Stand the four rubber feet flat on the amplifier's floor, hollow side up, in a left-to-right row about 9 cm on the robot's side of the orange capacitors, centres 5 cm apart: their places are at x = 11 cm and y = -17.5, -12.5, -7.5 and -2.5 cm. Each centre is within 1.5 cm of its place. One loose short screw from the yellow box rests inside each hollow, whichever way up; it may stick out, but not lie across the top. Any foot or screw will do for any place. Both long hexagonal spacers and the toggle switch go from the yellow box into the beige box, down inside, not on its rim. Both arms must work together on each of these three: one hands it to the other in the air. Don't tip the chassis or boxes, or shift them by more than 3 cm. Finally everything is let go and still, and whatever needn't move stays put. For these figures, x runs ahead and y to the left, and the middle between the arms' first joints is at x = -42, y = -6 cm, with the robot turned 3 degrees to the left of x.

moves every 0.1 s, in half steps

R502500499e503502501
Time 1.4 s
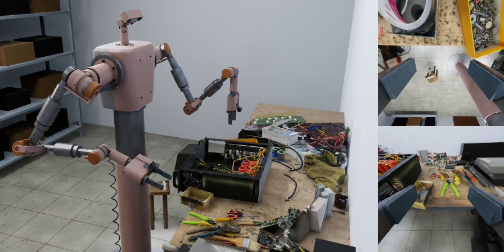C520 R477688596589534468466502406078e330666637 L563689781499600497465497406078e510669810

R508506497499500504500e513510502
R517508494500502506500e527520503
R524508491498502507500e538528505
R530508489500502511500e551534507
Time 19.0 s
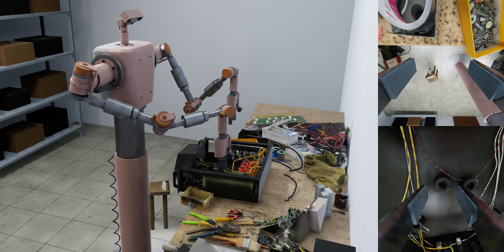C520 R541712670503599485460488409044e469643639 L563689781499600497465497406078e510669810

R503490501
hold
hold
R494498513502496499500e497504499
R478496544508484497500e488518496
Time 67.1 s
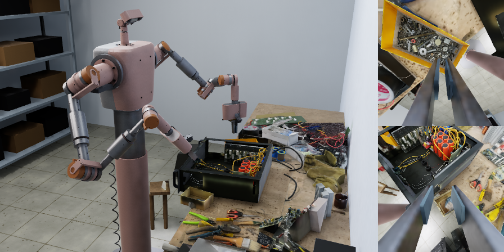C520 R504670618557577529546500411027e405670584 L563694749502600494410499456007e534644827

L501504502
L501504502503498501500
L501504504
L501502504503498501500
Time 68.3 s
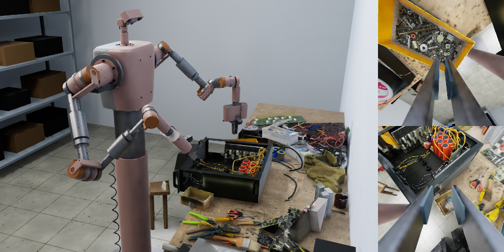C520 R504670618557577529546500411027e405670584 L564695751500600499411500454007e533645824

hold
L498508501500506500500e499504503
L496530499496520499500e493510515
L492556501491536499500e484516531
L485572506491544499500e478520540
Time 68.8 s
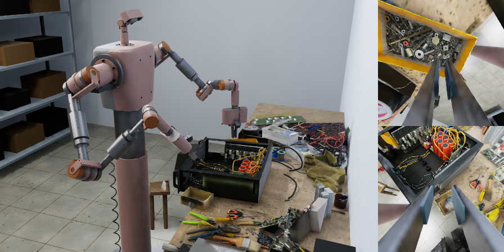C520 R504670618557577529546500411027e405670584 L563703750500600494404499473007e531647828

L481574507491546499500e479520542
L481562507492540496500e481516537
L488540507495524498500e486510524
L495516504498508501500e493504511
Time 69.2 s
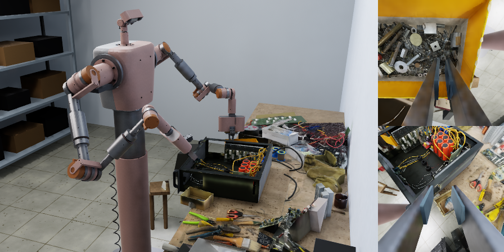C520 R504670618557577529546500411027e405670584 L560714751500599490400499497007e528650834

L498504501
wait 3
L502502499
L503504501
L503504501
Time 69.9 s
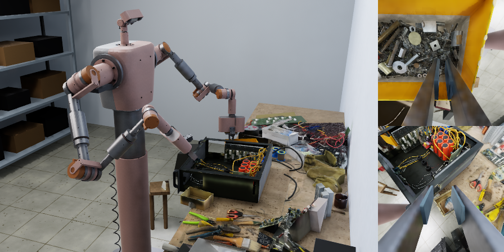C520 R504670618557577529546500411027e405670584 L560714752500599490400499497007e527650834

L503504501e486518497
L501504502e483522495
L498504501
L500504500
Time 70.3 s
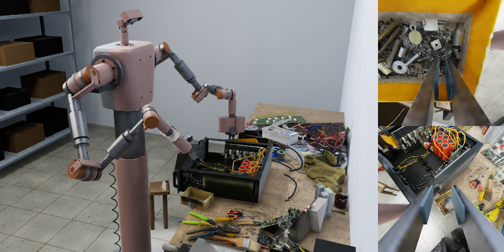C520 R504670618557577529546500411027e405670584 L560715752500599490400499497007e526652833

L502506499
L502506499
L500504500
L500504500e490512497
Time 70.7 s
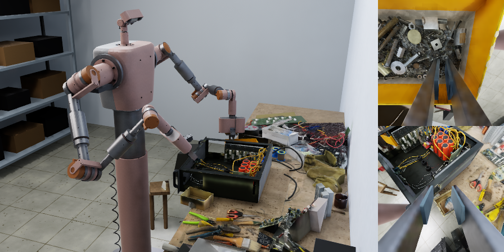C520 R504670618557577529546500411027e405670584 L560716752500599490400499497007e526653833

L500506500e489514498
L497504499
L500504500
L500500500
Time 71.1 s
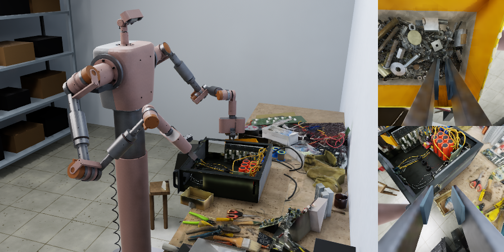C520 R504670618557577529546500411027e405670584 L560716752500599489400500497007e524654833

L500500500
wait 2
L500500500500500500495
L500500500500500500495
hold
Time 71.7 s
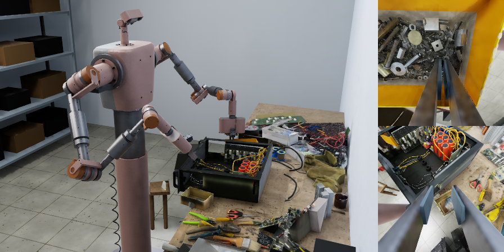C520 R504670618557577529546500411027e405670584 L560716752500599489400500497003e525654832

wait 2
L501454496500500500508
L501408491
L497400475487502498500
L493410464474504499500
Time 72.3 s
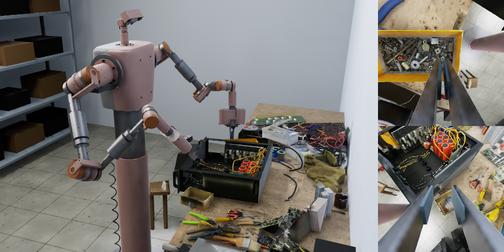C520 R504670618557577529546500411027e405670584 L560702749500599486400500498003e528651832

L491414463470504500500
L493414462470502500500
L492414460470502500500
L491414463470504500500
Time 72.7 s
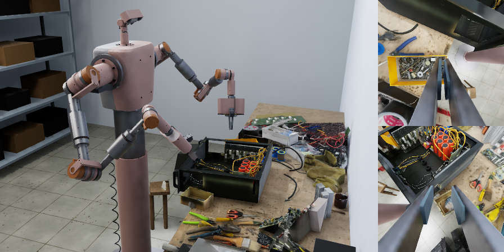C520 R504670618557577529546500411027e405670584 L557686741498594466400498500003e528650835

L494450479481502501500
L500486494494500500500
hold
hold
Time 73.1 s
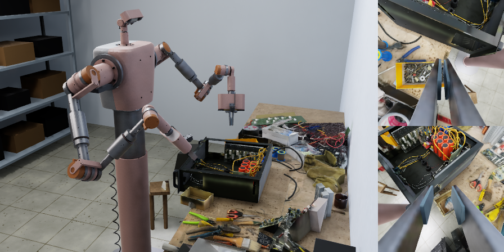C520 R504670618557577529546500411027e405670584 L557679739499591458400499501003e528649835

hold
L493456481491502499500
L488414462480502499500
L489396453476502498500
L490396455478502499500
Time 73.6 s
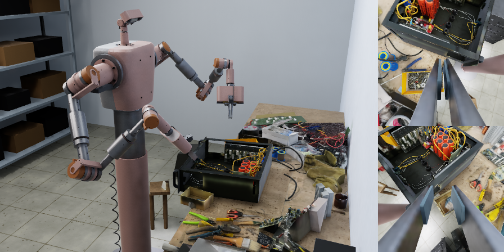C520 R504670618557577529546500411027e405670584 L555663731498585447400499503003e530647833

L494438472487502500500
L499480492
hold
hold
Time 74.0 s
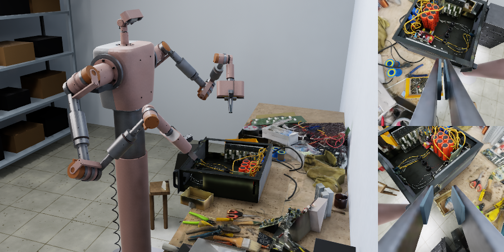C520 R504670618557577529546500411027e405670584 L555657729498582443400499503003e531646830

L501510485498498501500e497508492
L503542444493498505500e486526469
L504584394488498507500e474548439
L493622358488496509500e459564417
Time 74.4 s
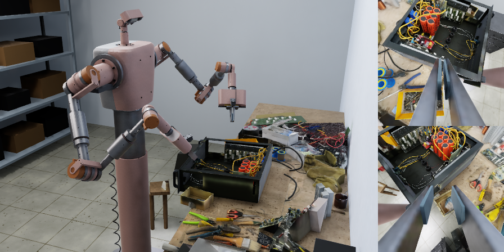C520 R504670618557577529546500411027e405670584 L556669714497578438400497501003e527653823

L474648337488498507500e444570399
L451656331488500502500e431570393
L431652340491502499500e424560398
L419630359492506496500e428546407
